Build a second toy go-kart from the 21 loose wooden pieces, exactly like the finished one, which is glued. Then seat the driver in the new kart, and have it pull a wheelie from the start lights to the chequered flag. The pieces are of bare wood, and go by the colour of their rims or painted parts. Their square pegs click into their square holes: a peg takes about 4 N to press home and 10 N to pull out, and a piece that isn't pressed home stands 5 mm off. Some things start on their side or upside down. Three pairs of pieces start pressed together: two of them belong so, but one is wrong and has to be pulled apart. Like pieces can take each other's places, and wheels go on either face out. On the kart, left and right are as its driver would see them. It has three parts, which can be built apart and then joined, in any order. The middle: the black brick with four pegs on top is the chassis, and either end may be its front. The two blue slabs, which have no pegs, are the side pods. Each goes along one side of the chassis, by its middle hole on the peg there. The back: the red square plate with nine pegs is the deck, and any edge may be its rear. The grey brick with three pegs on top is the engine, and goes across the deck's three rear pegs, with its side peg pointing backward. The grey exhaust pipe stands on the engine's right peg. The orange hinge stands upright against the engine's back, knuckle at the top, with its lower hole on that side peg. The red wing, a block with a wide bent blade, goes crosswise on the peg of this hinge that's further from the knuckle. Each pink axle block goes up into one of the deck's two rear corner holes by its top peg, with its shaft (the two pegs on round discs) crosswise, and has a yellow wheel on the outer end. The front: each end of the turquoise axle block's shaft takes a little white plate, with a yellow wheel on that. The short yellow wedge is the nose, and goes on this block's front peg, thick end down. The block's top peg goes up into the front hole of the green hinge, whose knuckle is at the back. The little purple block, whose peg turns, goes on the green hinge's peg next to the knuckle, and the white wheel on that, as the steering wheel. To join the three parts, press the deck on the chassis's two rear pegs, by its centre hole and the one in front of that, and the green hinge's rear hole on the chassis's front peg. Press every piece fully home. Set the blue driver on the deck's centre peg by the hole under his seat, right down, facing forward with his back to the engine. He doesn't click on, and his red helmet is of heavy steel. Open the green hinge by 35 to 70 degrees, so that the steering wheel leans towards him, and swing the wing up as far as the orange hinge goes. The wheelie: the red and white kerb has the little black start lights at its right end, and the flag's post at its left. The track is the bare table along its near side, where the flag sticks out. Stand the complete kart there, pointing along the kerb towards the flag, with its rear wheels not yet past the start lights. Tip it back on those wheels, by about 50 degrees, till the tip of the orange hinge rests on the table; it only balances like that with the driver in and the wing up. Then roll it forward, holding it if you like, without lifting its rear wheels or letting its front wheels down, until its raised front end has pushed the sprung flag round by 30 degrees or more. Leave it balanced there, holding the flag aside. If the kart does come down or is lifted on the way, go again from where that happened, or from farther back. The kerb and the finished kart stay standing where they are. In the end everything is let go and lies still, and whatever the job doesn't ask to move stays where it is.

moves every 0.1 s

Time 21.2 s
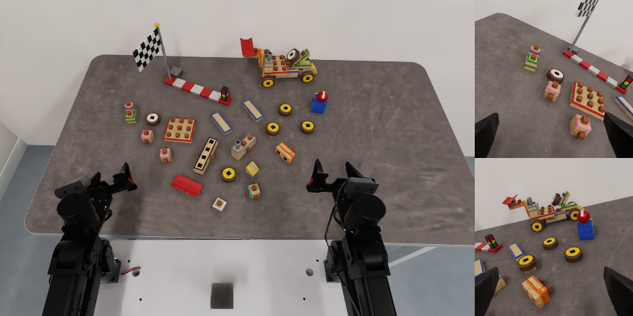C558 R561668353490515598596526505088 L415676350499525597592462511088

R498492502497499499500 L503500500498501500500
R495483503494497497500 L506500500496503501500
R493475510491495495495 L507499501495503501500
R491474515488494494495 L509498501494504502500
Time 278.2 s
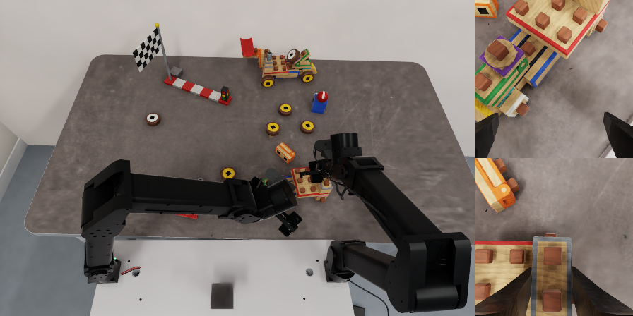C558 R562693359497588548599497513031 L528691332542581540569500427088

R506519480492499496490
R508524475488499494490
R510528470486499493490
R509526472486500493490
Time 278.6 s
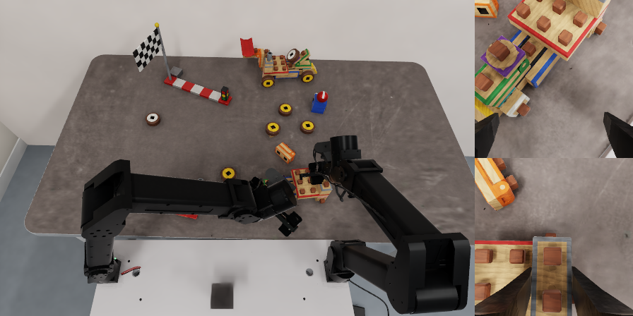C558 R562695359497587549599496513031 L528691332542581540569500427088

R509524473487500494490
R507516481491500496490
R504509490495500498490
R501503497499500499490
R499497504502500501490
R499499503
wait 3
R500500501501500500514
R500499501501500500513
R500500501501500500510
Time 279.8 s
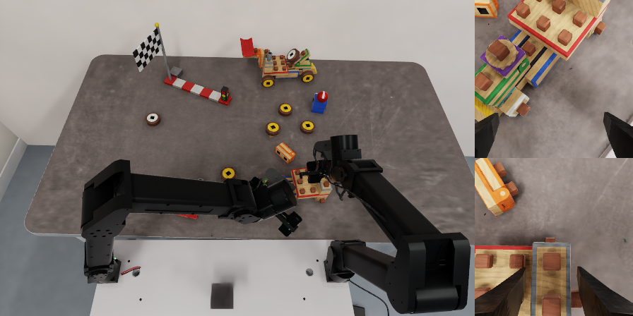C558 R562694360497586550599496513042 L528691332542581540569500427088

R500502497
R500502497
R500502497
R500495494 L493498508500499501500
R501488491 L487495516500498502500
R496482494497501501500 L479493524499497502500
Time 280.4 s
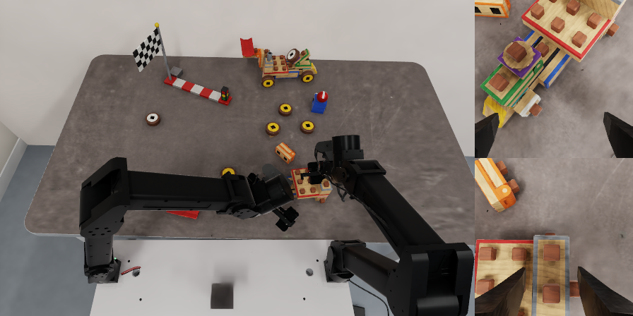C558 R562691358497587550599497513043 L525690336540582541571501429088

R490479497496502503500 L476491526499497502500
R489483498496502503500 L480493521
R485487502495503505500 L479493519499499502500
R479488508493504506500 L476493519499499502500
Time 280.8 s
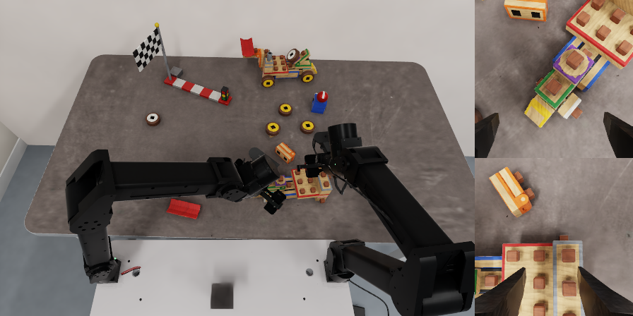C558 R557685359493589545599502510043 L516687346536583543574503433088

R476486511493505506500 L474492521499498502500
R474489510493506506506 L472492521498498502500
R473491509493507506506 L471492519498498502500
R474492509492506505500 L471493518498498502500
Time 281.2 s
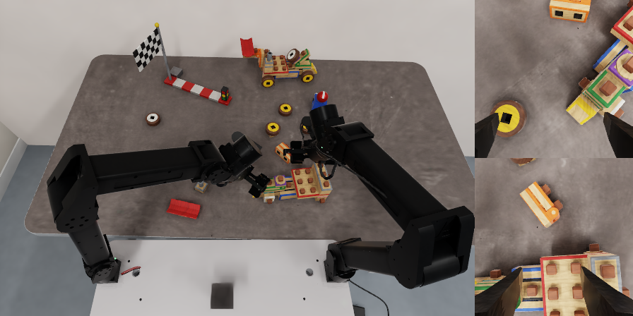C558 R546680363489592537599510504048 L505684355531584544578504437088

R473493508493506504500 L471493516498498501500
R471495507493506504500 L469493515498498501500
R472497507493506503500 L470493515498498501500
R473498506493507502500 L469493513498498501500
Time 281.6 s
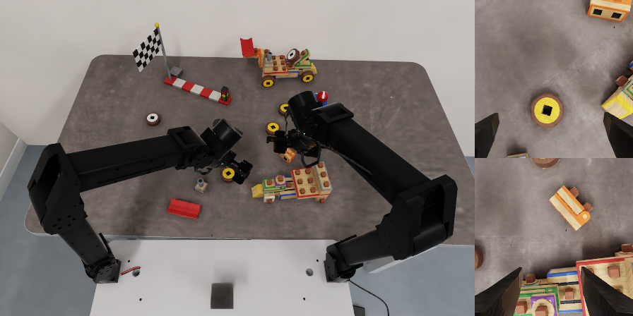C558 R536678366486594531599515497048 L494682361528585544581504441088

R471499505492507502500 L467493511498498501500
R472500504493506501500 L468493510498498501500
R472501502493506501500 L468493509498498501500
R471502501493506500500 L466494507498498501500
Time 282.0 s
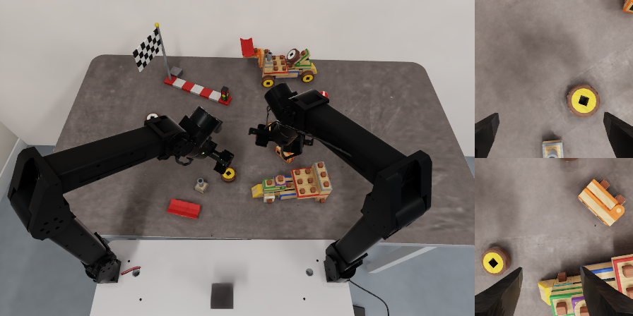C558 R523678369486596522598517488048 L479679367523587544584505446088

R472503501494506500500 L467494506498498501500
R472505499494507500500 L467494504498498501500
R472506498494507499500 L466494503498498500500
R472506497494506499500 L466494502498498500500
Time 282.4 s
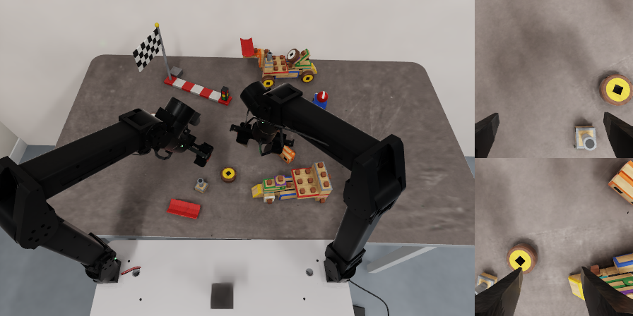C558 R510679369486598516597517480048 L465677370519588544587505451088

R473507496494506498500 L466494500498497500500
R473508495494506498500 L466494497497497500500
R474509493494506497500 L466495496497498499500
R475509491495506497500 L466495494498498499500
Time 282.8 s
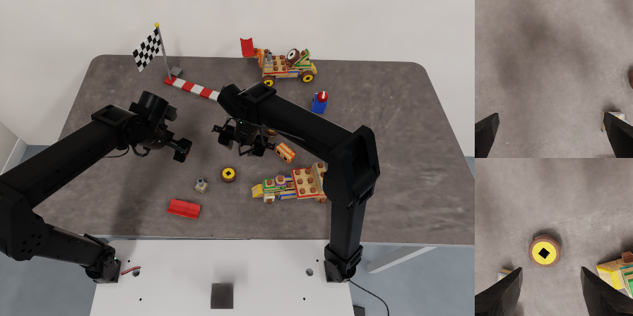C558 R499682367488599511595515473048 L450674370515589543590505458088

R475510490495506497500 L466495492498497499500
R475511491495506496500 L468495492498497499500
R476512490495506496500 L468496489498497499500
R477513488496506496500 L468496486498497499500
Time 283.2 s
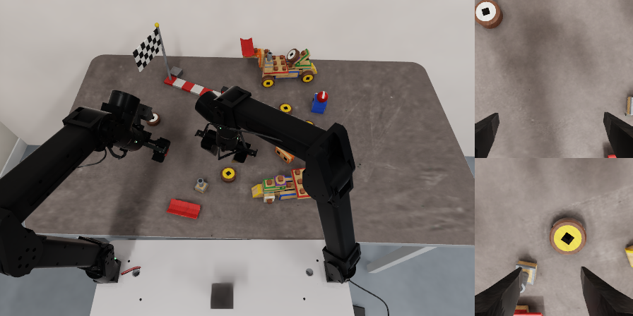C558 R488686364490599506593511466048 L436673367512590542593505464088

R478512487496505496500 L469496486499497499500
R479513486496505495500 L471497484499497498500
R480515485496506495500 L471497481499497498500
R480515484497506495500 L472497480499497498500
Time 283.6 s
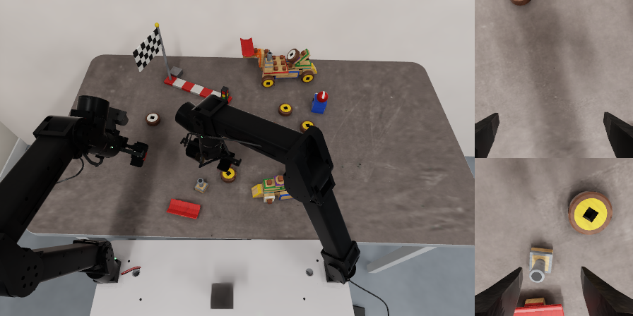C558 R478690358494600502592507460048 L422671361509590542596504472088

R483515485497505495500 L476498480499498498500
R487514487498504495500 L482498482499498497500
R492512490498503495500 L487498484499499497500
R495510492499503495500 L491499487500499498500
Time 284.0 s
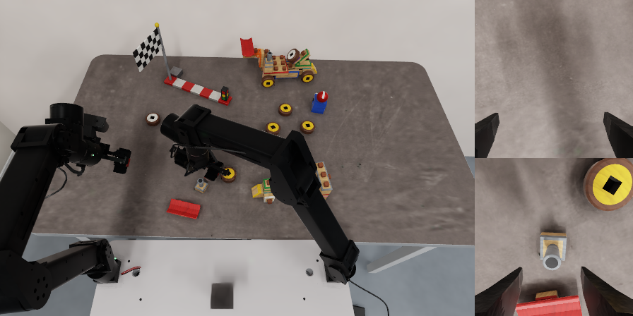C558 R472694354496600500590504457048 L414671355507591541597503477088

R497508494499502496500 L495499490
R500509496500501496500 L497499491500500498500
R502510497500501497500 L498499492
R502510498500501497500 L498499492501500498500
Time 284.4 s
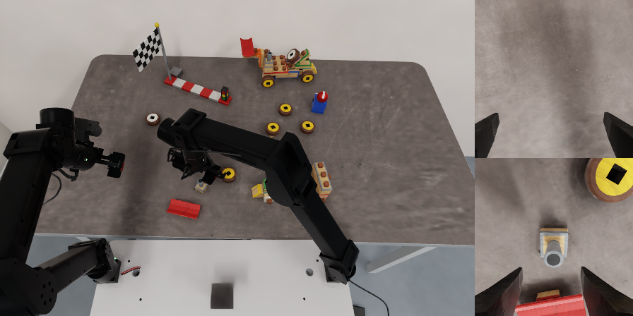C558 R470696353497600499589502455048 L411671352506591541598502480088

R502510498500500497500 L499499493
R502510498500500497500 L499499494501500497500
R502511498500500497500 L499499494
R503510498500500497500 L500499495
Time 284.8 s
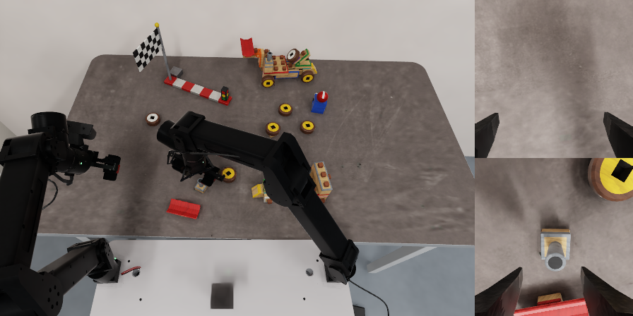C558 R469698352497600499589502454048 L409671350506591542598502482088

R503507499500500497500 L503499497
R504505499500500497500 L504499498
R504504499500500497500 L504499499
R504504499 L504499499
R504504499 L504499499
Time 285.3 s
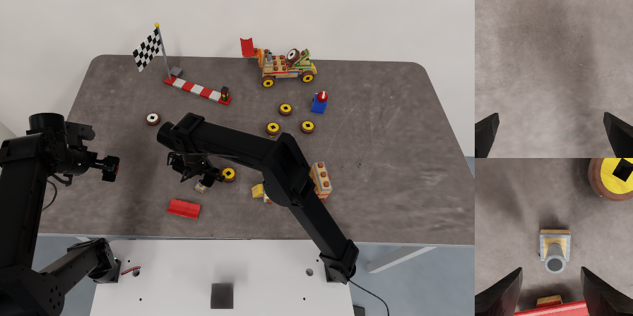C558 R470699352498600499589501454048 L408671349507591542598502481088

R503503499 L504499499
R502502500 L503499500
L502499500
hold
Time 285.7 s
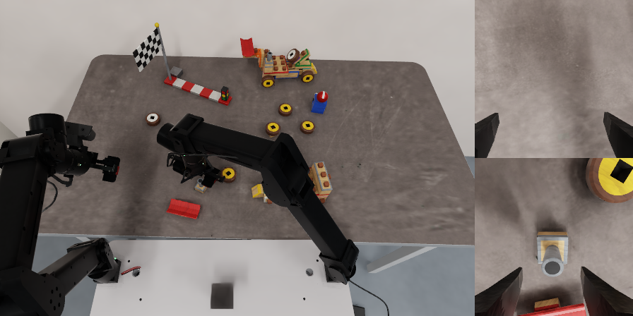C558 R470700352500600499589500454048 L409670349508590542598500480088

hold
hold
R500505500
R500512500
R500519500
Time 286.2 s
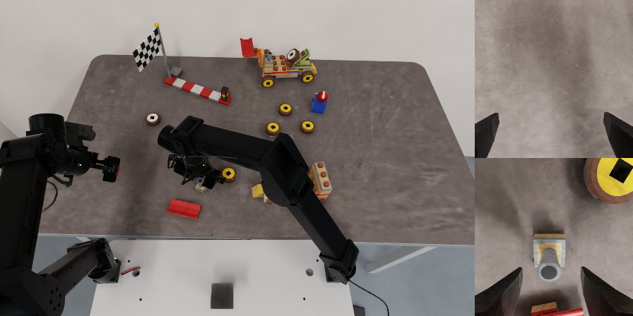C558 R471703352500600499589499454048 L409670349508590542598500480088

R499523500
R498519500
R498515501
R498509501
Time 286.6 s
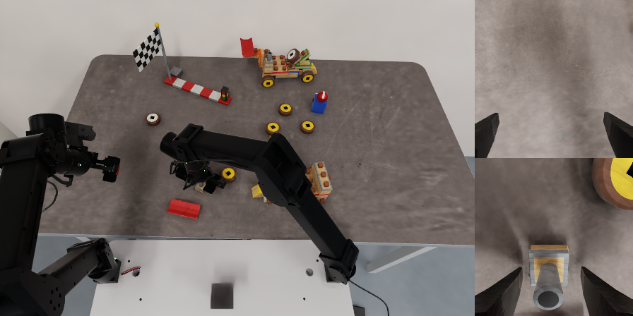C558 R471710352500600499589499454048 L409670349508590542598500480088

R499506501
R499503500500500500460
R500501500500500500460
R500501500500500500467
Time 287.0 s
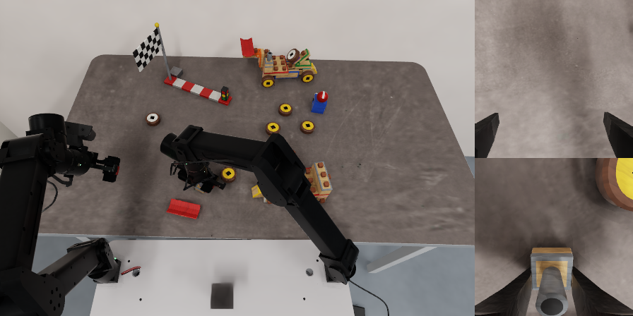C558 R470711352500600499589499454031 L409670349508590542598500480088

R499500500500500501470
R499500500500500501470
R500500500500500500470
R500495500
R500490500
R500482500
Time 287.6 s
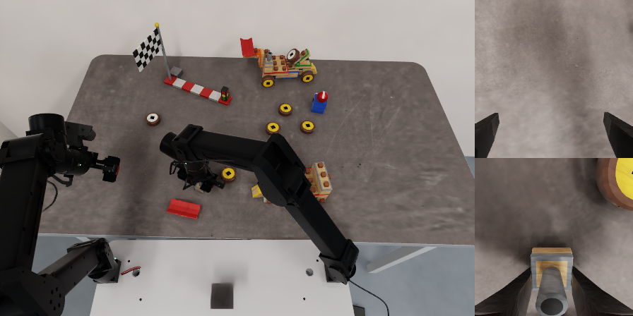C558 R470709352500600499589499454031 L409670349508590543598500480088

R500476500
R501477500
R501481499
R502489498
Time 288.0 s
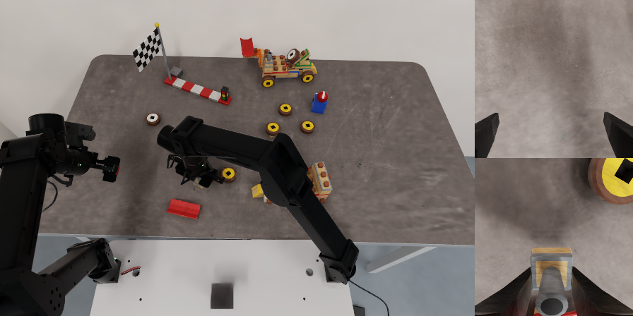C558 R470702352500600499589500454031 L409670349508590543598500480088

R501494499
R501497499
R500497499
R500498500
R500498500
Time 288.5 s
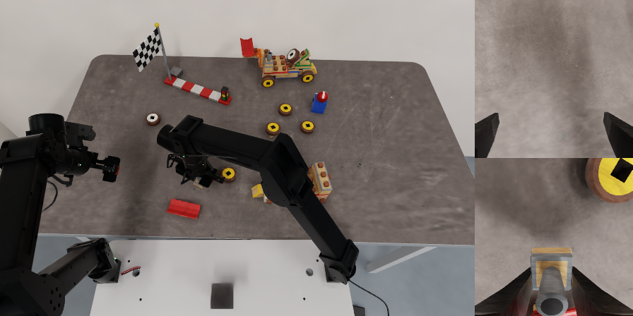C558 R470701352500600499589499454031 L409670349508590542598500480088

R500498500
hold
hold
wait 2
R509497507500498500490
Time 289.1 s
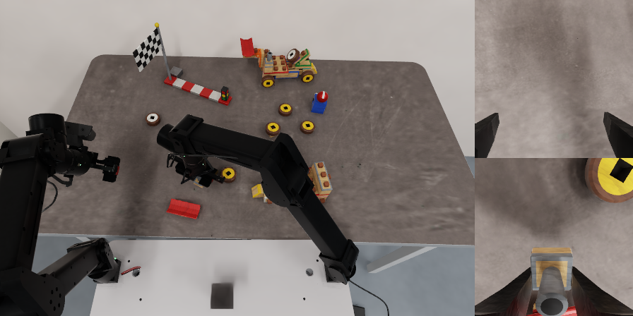C558 R470701352500600499589500455031 L409670349508590543598500480088

R517494513500497500490
R527491519500495500490
R531491520500493500490
R529492518500493500490
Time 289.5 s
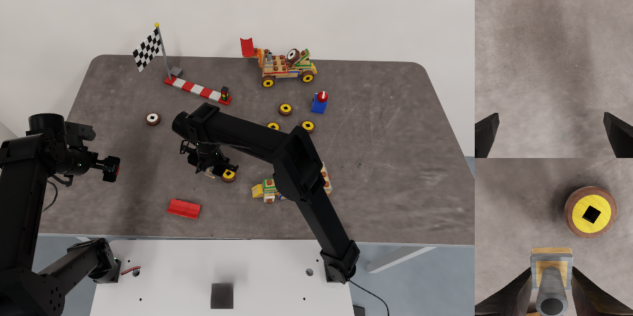C558 R480697359500600499591500459031 L409670349508590543598500480088

R530493516500493500490
R532493514500492500490
R533492516500492500490
R521495511500494500490
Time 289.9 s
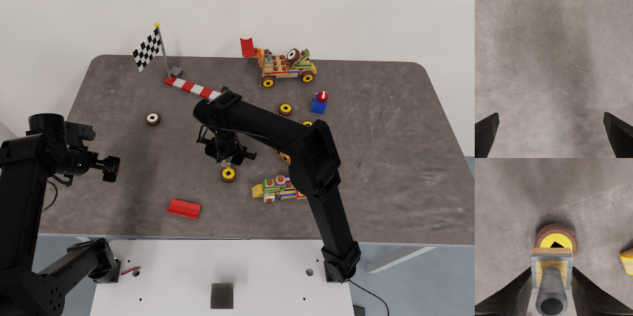C558 R492693365500600500594500465031 L409670349508590543598500480088

R523496508500494500490
R529495507499493500490
R535492512500493500490
R523495508500495500490
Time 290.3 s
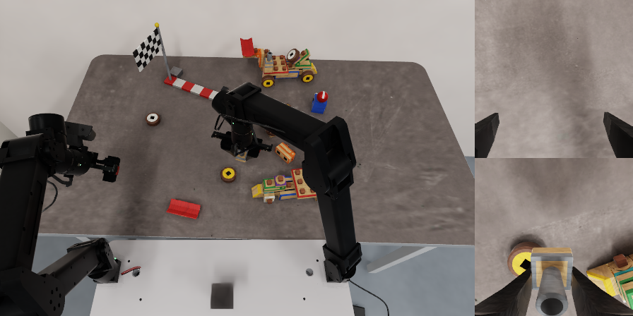C558 R502691368500600499596499471031 L409670349508590543598500480088

R522496505500494500490
R529495504499492501490
R536493507500492501490
R523495504500494501490
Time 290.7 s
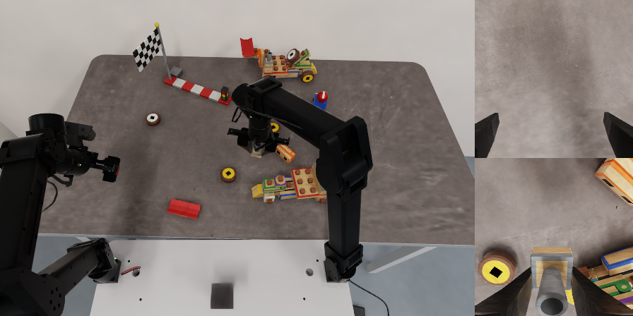C558 R515688371501600499598499478031 L409670349508590543598500480088

R522497501500494501490
R529496500499493501490
R537494502500492501490
R523496501500494501490
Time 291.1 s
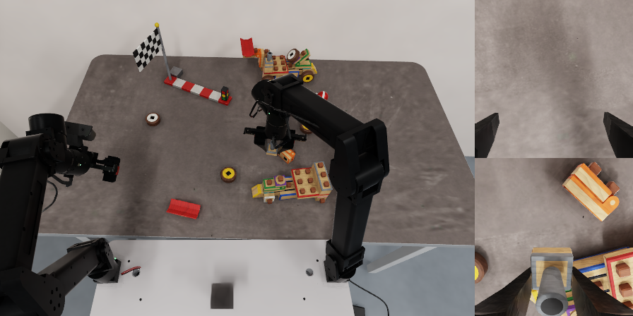C558 R526686371501600499599499484031 L409670349508590543598500480088

R521497498500493501490
R528497496500492501490
R536496497500492501490
R522497498500494501490
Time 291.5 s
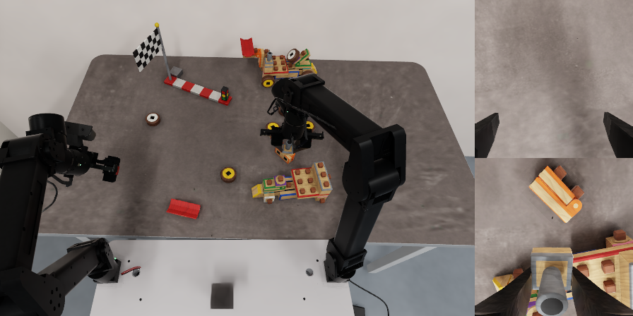C558 R537685370502600499600498492031 L409670349508590543598500480088

R521498495500493501490
R527498491500491501490
R535497491500491501490
R522499495501493502490
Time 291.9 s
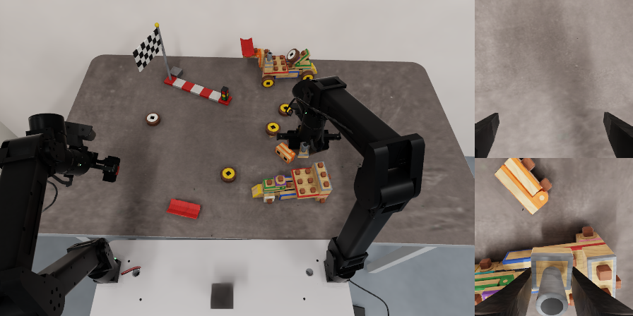C558 R548684367502600498600498499031 L409670349508590543598500480088

R518500493501494502490
R517500492501493502490
R518500492500494501490
R514501494500494501490
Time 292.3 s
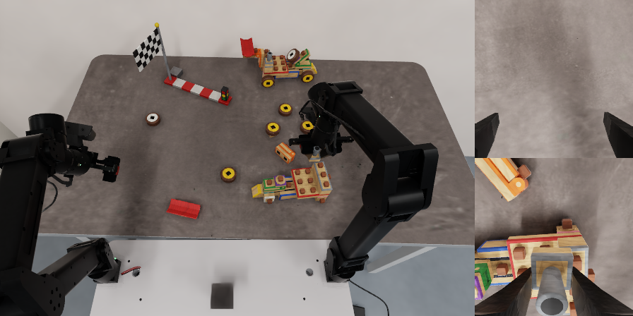C558 R556683363502600498600498506031 L409670349508590543598500480088

R511501495501495502490
R508500497501497502490
R505502499501497502490
R503504499501497502490
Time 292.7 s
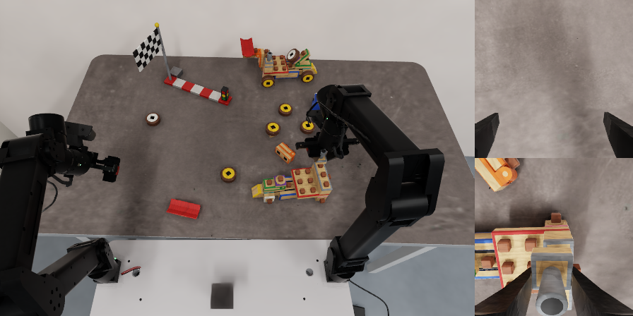C558 R560684362502600498600498510031 L409670349508590543598500480088

R502505498501498502490
R502505499
R503505499501498502490
R502504500501498502490
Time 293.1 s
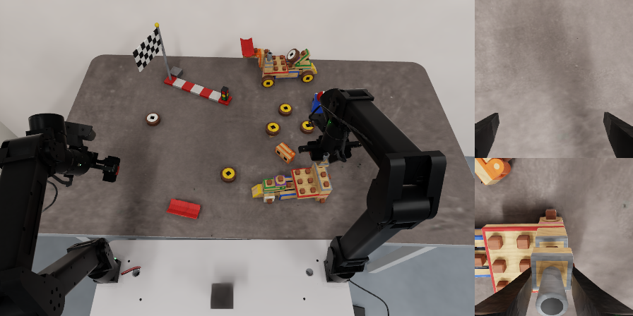C558 R562686360502600498599498511031 L409670349508590543598500480088

R500502501
R498501502
R498501501
R498501501
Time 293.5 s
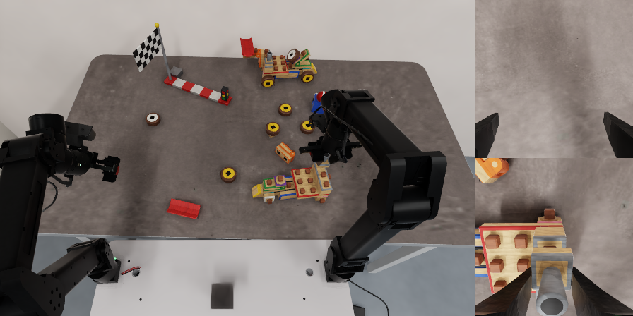C558 R563686360502600498599498512031 L409670349508590543598500480088

R498500502
R498500502
hold
hold
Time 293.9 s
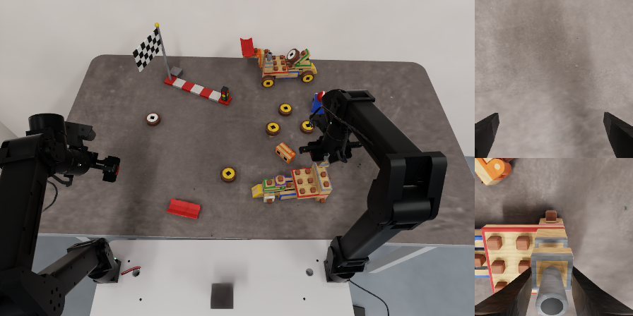C558 R562686360501600499599499512031 L409670349508590543598500480088

hold
hold
R500502499
R500504499499500500490
R500504499
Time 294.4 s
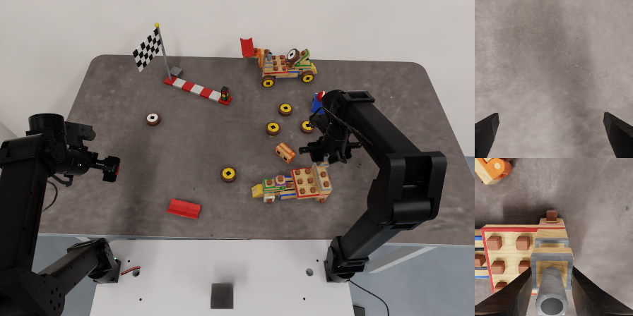C558 R562687360501600499599500512031 L409670349508590543598500480088

R500503500498500500490
R500503500
R500502500
R500502500499500500490
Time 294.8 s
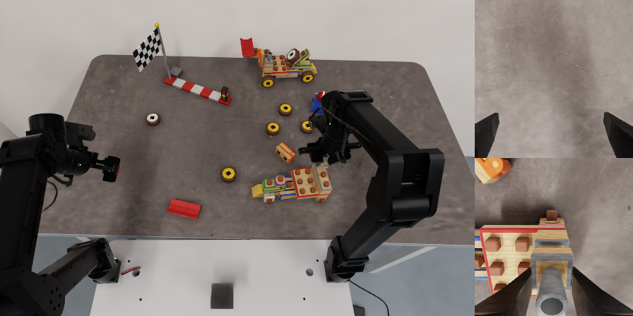C558 R562688360501600497599500512031 L409670349508590543598500480088

R500502500
R500503500498500500490
R500503500
hold
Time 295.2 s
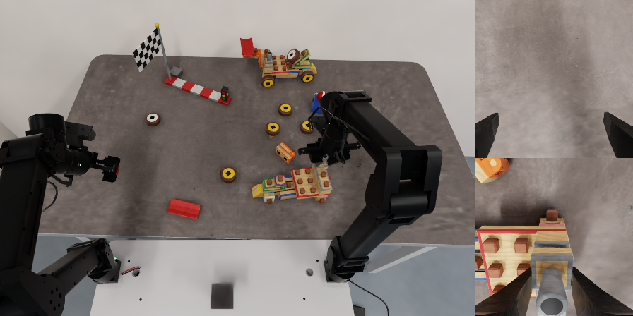C558 R562689360501600495599500512031 L409670349508590543598500480088

hold
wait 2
R500501499501499500490
R500503499503499501490
R500505498
